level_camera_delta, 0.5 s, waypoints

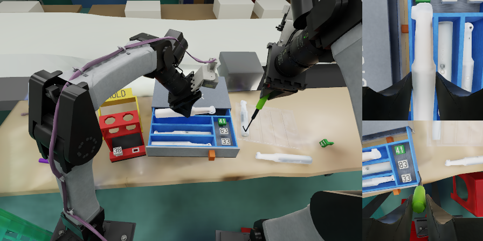R 219 311 349, 4 85 53, 98 7 -18, 17. L 35 453 418, 63 78 -1, -1 0 -100, 31. Camera 628, 2 77 64, 100 -2 0

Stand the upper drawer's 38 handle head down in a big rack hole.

R500500500500500500483 L484503503500498504469
